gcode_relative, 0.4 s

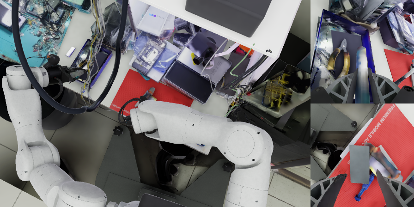R 350 153 82, 20 12 -97, 83 50 23, 52. L 451 462 64, 57 -57 -60, -23 -81 55, 19. Camera 129 41 1261, 23 8 -97, 31 -95 0

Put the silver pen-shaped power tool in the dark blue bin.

T1 G91 G1 X1.0 Y0.5 Z0.5 A0.0 B-0.1 C0.0 S52.8
T2 G91 G1 X29.6 Y-22.5 Z-20.8 A-4.1 B3.2 C-0.5 S0.0
